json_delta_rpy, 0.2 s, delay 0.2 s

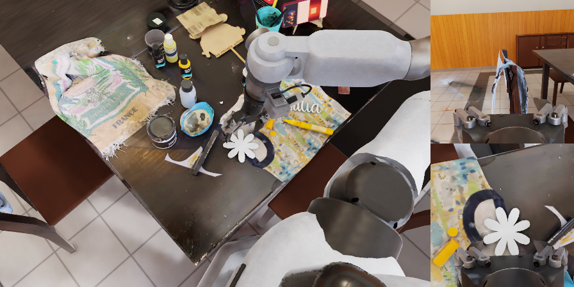R 266 -333 36, 4 23 -97, 54 82 22, 89. L 538 329 180, 93 -27 -25, -28 -96 0, 90. Camera 137 9 876, 20 -32 -93, -85 -52 0

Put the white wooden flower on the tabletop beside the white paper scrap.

{"right": {"position": {"x": 5.7, "y": 1.4, "z": 0.7}, "rotation": {"roll": -2.2, "pitch": -0.3, "yaw": 4.3}, "grip": 1.00}}
